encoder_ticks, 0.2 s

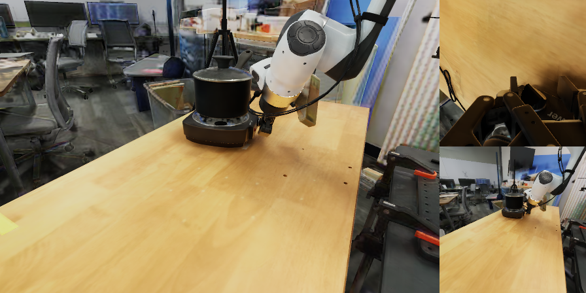R joints -18 30 17 -130 -109 143 72, 557 -76 41, 42 -50 -76, -24 74 -62, 49. Camera 245 587 331, 52 -73 -45, -81 -59 1
1839,2386,2239,567,811,3676,2872,49

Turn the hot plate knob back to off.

1779,2366,2238,574,882,3813,2782,49
